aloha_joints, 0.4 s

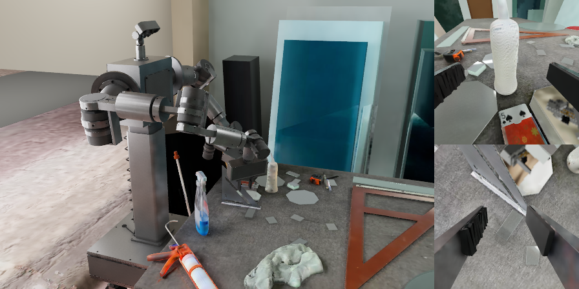R joints -1 71 -31 -57 126 60 -86, 517 -164 125, -16 35 -92, 78 62 10, 44. L joints 51 74 2 -93 34 84 -93, 507 102 117, 93 -25 -26, -26 -97 -1, 95. Camera 933 -1679 896, -32 88 -34, 94 34 0
[0.887, 1.286, 0.037, -1.616, 0.598, 1.472, -1.624, 0.99, -0.011, 1.245, -0.548, -0.992, 2.198, 1.053, -1.501, 0.45]

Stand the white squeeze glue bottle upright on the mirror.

[0.887, 1.286, 0.037, -1.616, 0.598, 1.472, -1.624, 1.00, -0.129, 1.045, -0.554, -1.066, 2.275, 0.755, -1.191, 0.58]
